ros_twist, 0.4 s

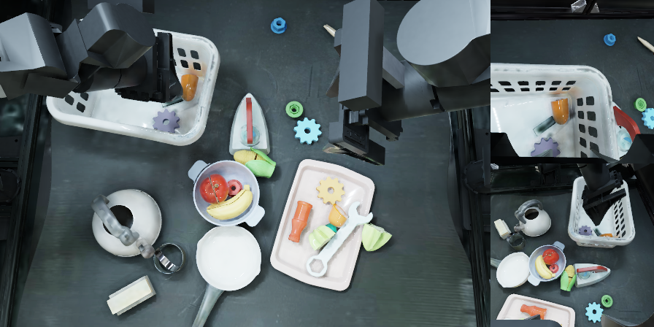R 36 -123 262, 9 70 -71, 99 -13 0, 73. L 142 124 124, 45 -39 -81, -27 -92 29, 45. Camera -118 -10 718, 21 0 -98, -2 -100 -1

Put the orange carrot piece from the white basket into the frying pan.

right_twist: {linear: {x: 0.000, y: 0.000, z: 0.000}, angular: {x: 0.00, y: 0.00, z: 0.00}}
right_gripper: {position: 0.073}
left_twist: {linear: {x: -0.001, y: 0.001, z: 0.002}, angular: {x: -0.02, y: 0.01, z: 0.00}}
left_gripper: {position: 0.046}
